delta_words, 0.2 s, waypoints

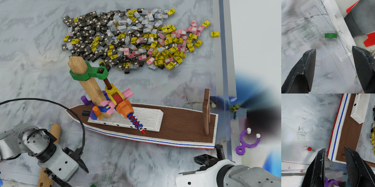R -5 602 218, -47 72 51, -8 -61 79, 23. L -307 675 233, 38 87 -31, -61 -1 -79, 45. Camera 717, -17 81 56, 98 21 0

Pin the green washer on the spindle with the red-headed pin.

R right 4 down 8 near 1 ccw 8 tipright 10 open 1 L right 0 tipaway 0 open 1
